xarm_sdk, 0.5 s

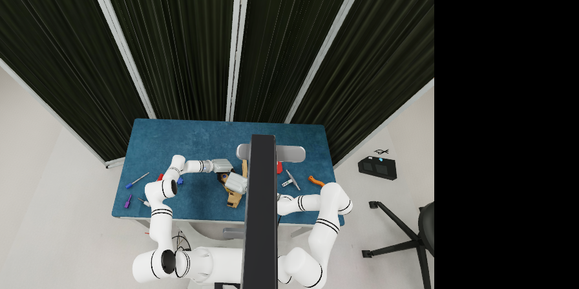R 363 -25 110, 2 0 -100, 39 92 1, 31, tips -10 76 132, -8 129 139, -15 90 84, -33 89 79, -52 94 76. L 414 8 84, -50 -25 -83, 54 -84 -7, 36, tips -7 64 136, -5 122 143, 5 84 86, 23 85 82, 42 91 79. Camera -11 51 1268, 48 1 -88, 4 -100 1
right.set_servo_cartesian([362.7, -25.0, 110.3, 179.6, 1.3, 157.3])
right.set_gripper_position(254)
right.move_thumb(-9.7, 75.7, 132.3)
right.move_index(-8.1, 129.1, 138.9)
right.move_middle(-14.7, 89.7, 84.2)
right.move_ring(-32.5, 89.1, 79.3)
right.move_little(-51.7, 94.3, 76.3)
left.set_servo_cartesian([414.3, 7.6, 84.0, -175.1, 33.8, 35.8])
left.set_gripper_position(294)
left.move_thumb(-7.1, 64.3, 135.8)
left.move_index(-5.2, 121.8, 143.0)
left.move_middle(5.5, 83.6, 86.4)
left.move_ring(23.3, 84.8, 81.8)
left.move_little(41.9, 91.3, 79.1)

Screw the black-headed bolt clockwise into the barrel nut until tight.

right.set_servo_cartesian([361.9, -26.8, 107.2, 180.1, 0.1, 129.3])
right.set_gripper_position(0)
right.move_index(-8.1, 129.4, 139.0)
left.set_servo_cartesian([413.4, 7.2, 84.1, -175.1, 33.8, 35.6])
left.set_gripper_position(0)
left.move_index(-5.2, 121.7, 143.0)
left.move_middle(5.5, 83.6, 86.6)
left.move_ring(23.4, 84.8, 81.9)
